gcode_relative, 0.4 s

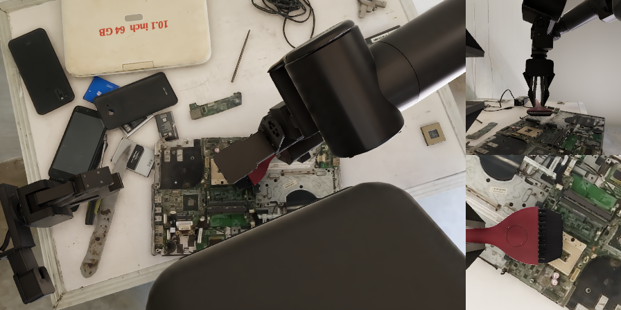R 266 -113 63, 2 5 -100, 98 20 3, 17. L 301 161 136, 0 -100 0, -1 0 -100, 48. Camera 153 19 758, 18 -7 -98, -37 -93 0

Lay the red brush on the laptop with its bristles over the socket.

T1 G91 G1 X-0.2 Y0.2 Z-15.2 A0.1 B-0.5 C-6.3 S3.2
T2 G91 G1 X0.0 Y0.0 Z0.0 A0.0 B0.0 C0.0 S48.0
